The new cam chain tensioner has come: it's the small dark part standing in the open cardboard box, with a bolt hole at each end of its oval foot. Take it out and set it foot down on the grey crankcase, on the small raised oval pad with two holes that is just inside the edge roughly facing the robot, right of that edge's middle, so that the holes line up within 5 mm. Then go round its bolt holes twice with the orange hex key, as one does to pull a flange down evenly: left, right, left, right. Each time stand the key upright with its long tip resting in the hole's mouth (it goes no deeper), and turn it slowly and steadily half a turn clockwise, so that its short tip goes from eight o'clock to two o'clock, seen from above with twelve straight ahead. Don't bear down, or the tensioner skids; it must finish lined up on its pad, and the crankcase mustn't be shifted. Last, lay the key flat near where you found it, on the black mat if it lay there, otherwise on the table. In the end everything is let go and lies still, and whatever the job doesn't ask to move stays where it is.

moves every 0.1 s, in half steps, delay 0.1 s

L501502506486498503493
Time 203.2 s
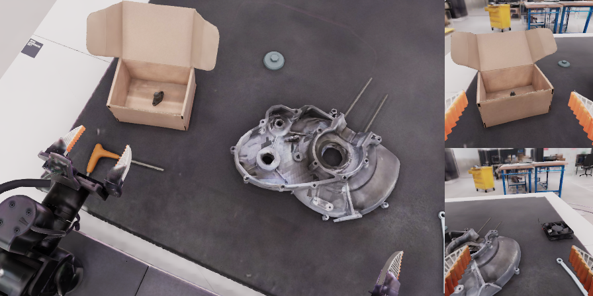C570 R579638250540507591591506459090 L446641306541509591591504458091

L499506514475494507493
L500502522465492508489
L499492526465488508492
L499492532466486505488
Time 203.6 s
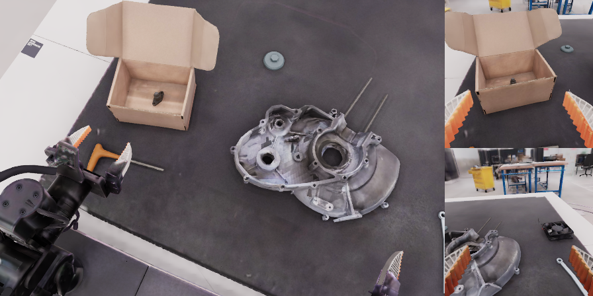C570 R579638250540507591591506459090 L447645308539526588591502459079

L501496534465486508492
L502504540463484508487
L502504544463484508491
L505508548463482510487
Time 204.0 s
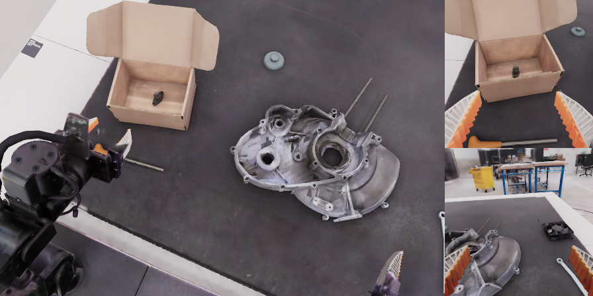C570 R579638250540507591591506459090 L447646312534543584593499463066

L505510550465482510491
L508510556465482510486
L508512558467482509490
L512512563469482509486
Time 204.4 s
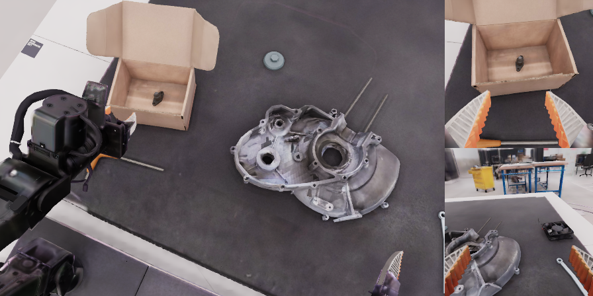C570 R579638250540507591591506459090 L450650322524565572595497470046

L513516569469482509491
L515522571471484509495
L515524565475486509500
L509520549481486508500
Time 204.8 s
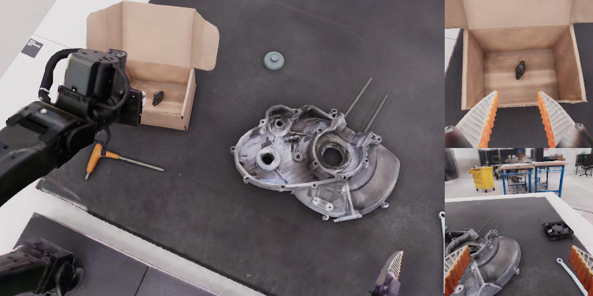C570 R579638250540507591591506459090 L454653335518576562597497476035

L506518540485488508500
L501514532489490507500
L501514528490492505500
L498514522490492505500
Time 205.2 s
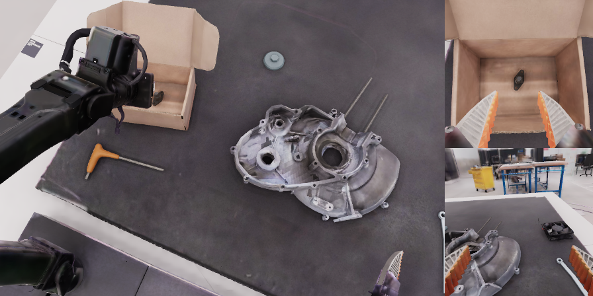C570 R579638250540507591591506459090 L457656342514580558598497480035

L498512520492492505500
L500510518494494505500
L500508516494494505500
L498508516494494505500
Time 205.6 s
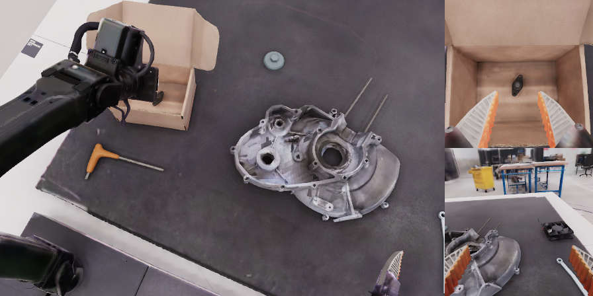C570 R579638250540507591591506459090 L458657345513582556598497481035

L498508516494494505500
L495508513494494505500
L494508505495494507500
L492506503494494505500
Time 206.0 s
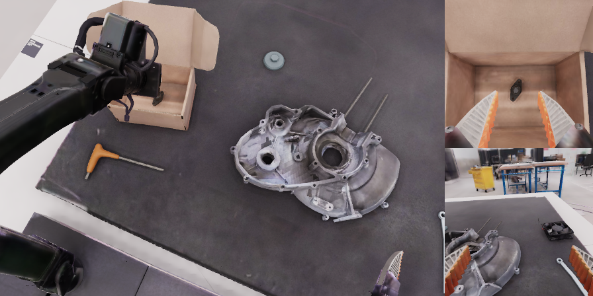C570 R579638250540507591591506459090 L459658347513582555598497481035

L492504501496496504500
L492504501496496504500
L494504501496496504500
L494504501496496504500
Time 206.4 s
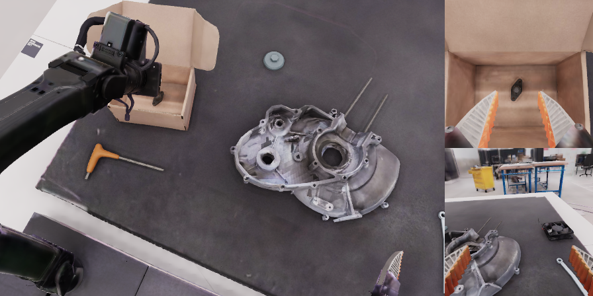C570 R579638250540507591591506459090 L459658347512583554598498482035

L494504501
L496502498
hold
hold
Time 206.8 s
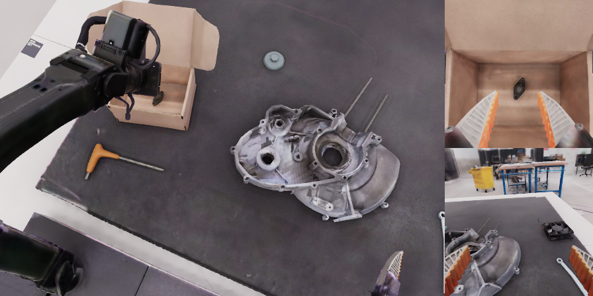C570 R579638250540507591591506459090 L458659347510584553599499484035

hold
hold
L503528508490500501500
L506558516478500502500
L505562514478500502500
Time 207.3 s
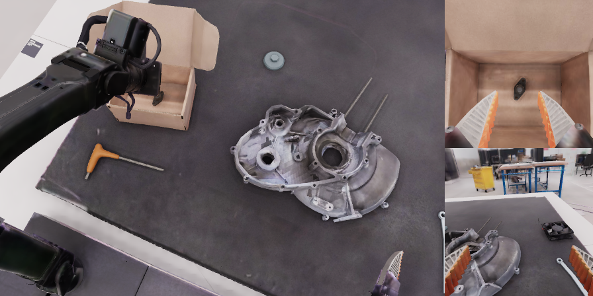C570 R579638250540507591591506459090 L458660348509585552599499484035

L502572500476502502500
L499566490478502500500
L503562494480502498500
L503556494481502496500
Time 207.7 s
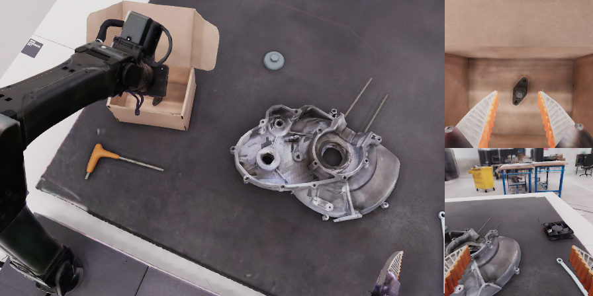C570 R579638250540507591591506459090 L459670350506590543599501484035

L503546492485502495500
L503536492489502495500
L503530494491502495500
L504528496493502495500
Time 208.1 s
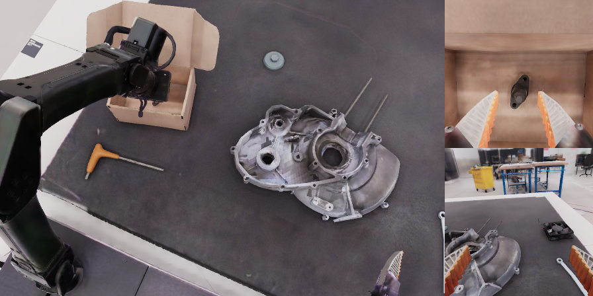C570 R579638250540507591591506459090 L458678349505593536599501484035

L504528498493500495500
L504526500495500494500
L504524502495502494500
L506522503497502494500
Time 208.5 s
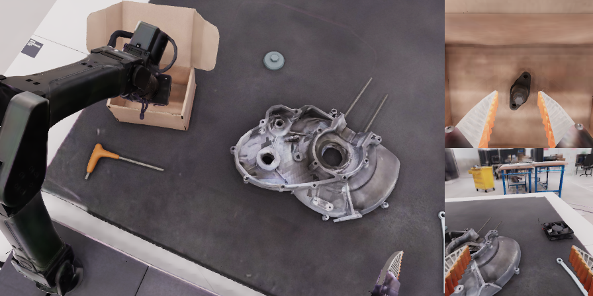C570 R579638250540507591591506459090 L458682348504594533599501484035

L507516505499502494500
L507510505501502494500
L507504505501502494500
L507504505501502494500
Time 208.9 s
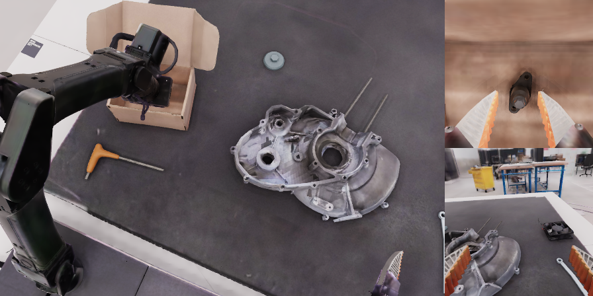C570 R579638250540507591591506459090 L458684348504595532599502484035

L506504503499502494500
L506504503499502494500
L504504504
L504502504
L504502502
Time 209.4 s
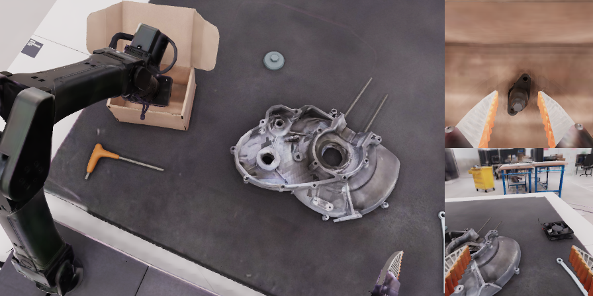C570 R579638250540507591591506459090 L458684348505595532599500484035

L502500502
hold
hold
hold
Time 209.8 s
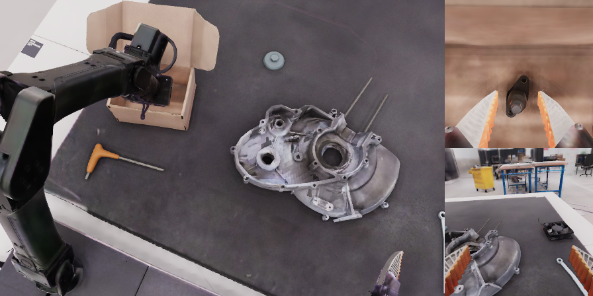C570 R579638250540507591591506459090 L459684349506595532599499484035

L500500500500500500465
L500500500500500500465
L500500500500500500485
L500500498500500500486
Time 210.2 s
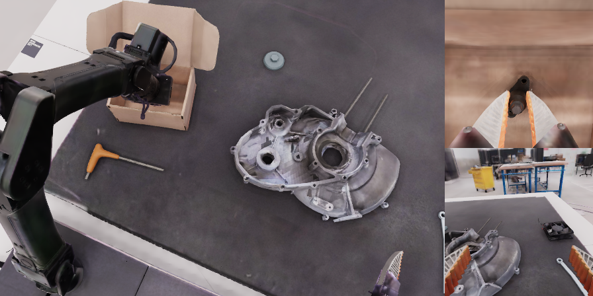C570 R579638250540507591591506459090 L459684349506595532599499484016

L500500498500500500486
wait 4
L500478500504500500490
L500456500508500499490
L500416500518500498490
L500376500528500495490
L500338498538500494490
L495330494544500496490
L516378474526510503490
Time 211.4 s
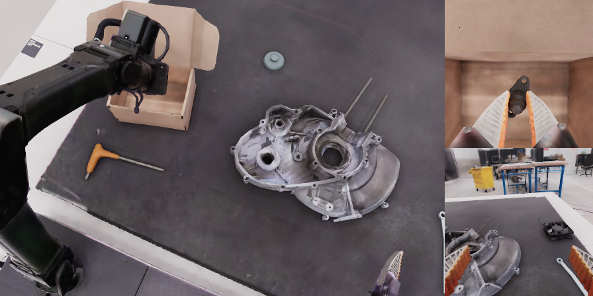C570 R579638250540507591591506459090 L459667351511588545599496484016

L542428454511522509490
L555468446497528512490
L560474442493532513490
L561462448497534510490
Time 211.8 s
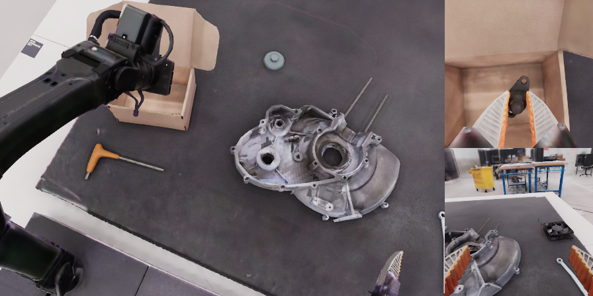C570 R579638250540507591591506459090 L466657346515586549596498473016

L560454454499532508490
L565454447499534506490
L569454443497536506490
L567458443497536506490
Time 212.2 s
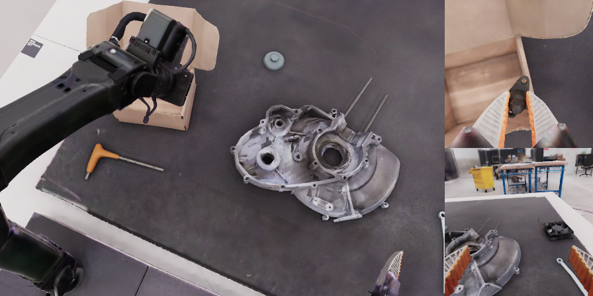C570 R579638250540507591591506459090 L476655340519588544591502458016

L568462441496536504490
L568468441495536507490
L566474439495536507490
L570480439493536507490
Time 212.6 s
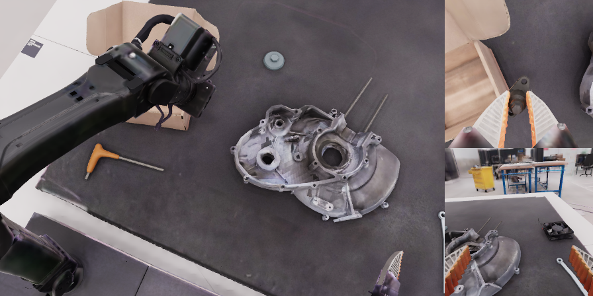C570 R579638250540507591591506459090 L488650332525589540582503442016

L570492437491536509490
L568500439491536509490
L568502437491536509490
L568500435491536509490
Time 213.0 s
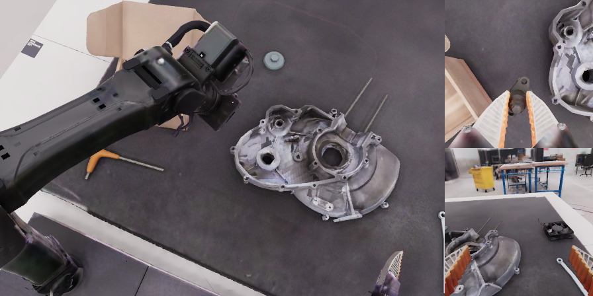C570 R579638250540507591591506459090 L500648325529590533570504428016

L570500437493536509490
L570504435493536509490
L568508433493536509490
L568510433493536509490
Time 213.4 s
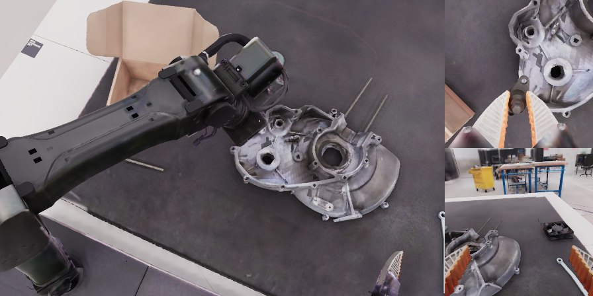C570 R579638250540507591591506459090 L511649318531591526557504418016

L566512433493538507490
L565514431493538507490
L563518431493538507490
L563520429493538507490
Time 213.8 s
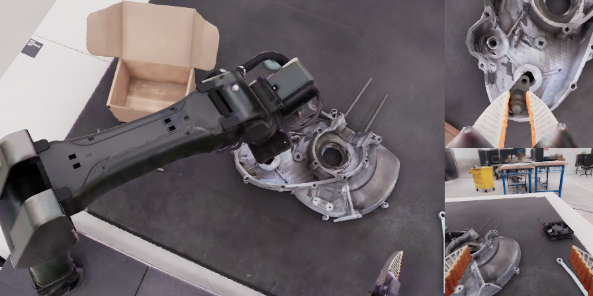C570 R579638250540507591591506459090 L524651308534593517540503408016

L563524427495538507490
L561524428495538507490
L559526426495538507490
L555528426495538507490
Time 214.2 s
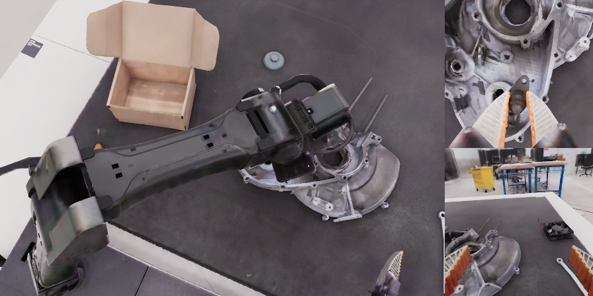C570 R579638250540507591591506459090 L536656299534593510522502403016

L547528429495536507490
L531520445495528507490
L523516451495524507490
L518514456494522505490
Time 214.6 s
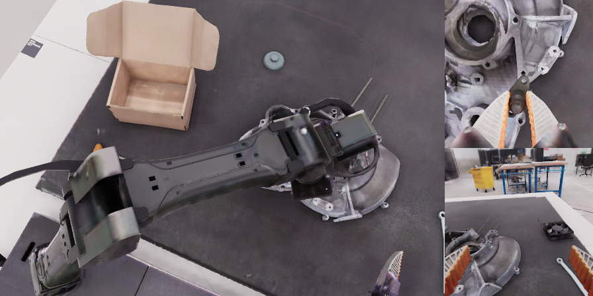C570 R579638250540507591591506459090 L544660291534594503507501400016

L518514456496520504490
L514516456496520504490
L514514458496518504490
L511510465496514504490
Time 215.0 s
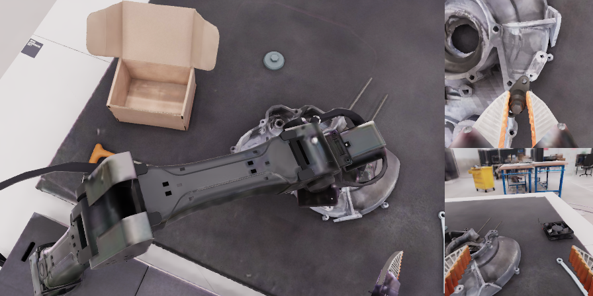C570 R579638250540507591591506459090 L547662287534594500498501400016

L511508469496512504490
L509508469496512504490
L507510467494512505490
L503510468494512505490
